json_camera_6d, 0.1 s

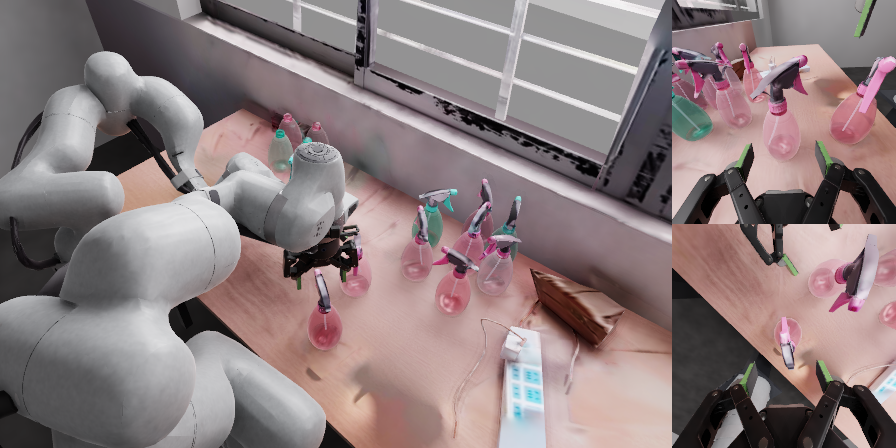R -32 120 1034, -1 68 73, 98 -13 13, 87. L -2 68 1229, 75 65 -13, -61 59 -53, 88. Camera 1049, 0 -68 -73
{"right": {"position": [-0.032, 0.120, 1.034], "rotation": [-0.188, -0.718, 0.670, 0.982, -0.132, 0.135], "gripper": 0.087}, "left": {"position": [-0.002, 0.068, 1.229], "rotation": [0.270, -0.469, -0.841, -0.610, 0.593, -0.526], "gripper": 0.088}}

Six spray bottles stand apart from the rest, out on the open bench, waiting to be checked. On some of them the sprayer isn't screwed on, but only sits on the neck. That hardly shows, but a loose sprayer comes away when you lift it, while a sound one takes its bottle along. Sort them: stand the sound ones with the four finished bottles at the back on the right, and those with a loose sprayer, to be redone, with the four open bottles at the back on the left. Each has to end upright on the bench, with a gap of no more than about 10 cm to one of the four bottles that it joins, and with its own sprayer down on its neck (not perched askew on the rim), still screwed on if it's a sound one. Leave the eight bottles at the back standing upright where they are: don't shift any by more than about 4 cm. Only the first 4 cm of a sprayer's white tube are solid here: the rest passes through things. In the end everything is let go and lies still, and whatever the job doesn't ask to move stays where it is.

{"right": {"position": [-0.030, 0.123, 1.038], "rotation": [-0.186, -0.718, 0.671, 0.982, -0.134, 0.129], "gripper": 0.087}, "left": {"position": [0.002, 0.069, 1.229], "rotation": [0.283, -0.495, -0.822, -0.588, 0.587, -0.556], "gripper": 0.088}}
